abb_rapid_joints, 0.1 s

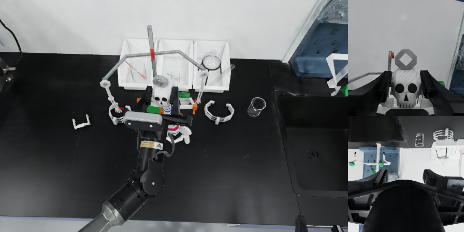R joints -12 31 -41 -1 42 -1, 200 -333 281, 88 -18 -43, 17 98 -4, 58. L joints -42 107 -89 -58 -41 49, 483 28 376, 98 -11 19, -13 -99 10, 46. Camera 170 -13 839, 47 2 -88, 4 -100 0
T_ROB_R: MoveAbsJ [-11.9,31.1,-40.8,-0.5,42.0,-1.2], vmax, fine, tool0;
T_ROB_R: g_MoveTo 58.3;
T_ROB_L: MoveAbsJ [-41.8,107.4,-88.7,-58.4,-41.2,48.8], vmax, fine, tool0;
T_ROB_L: g_MoveTo 45.8;

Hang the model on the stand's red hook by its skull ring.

T_ROB_R: MoveAbsJ [-9.1,34.6,-41.0,-2.9,42.9,1.8], vmax, fine, tool0;
T_ROB_R: g_MoveTo 60.1;
T_ROB_L: MoveAbsJ [-44.1,111.3,-95.0,-66.1,-48.9,62.4], vmax, fine, tool0;
T_ROB_L: g_MoveTo 0.0;
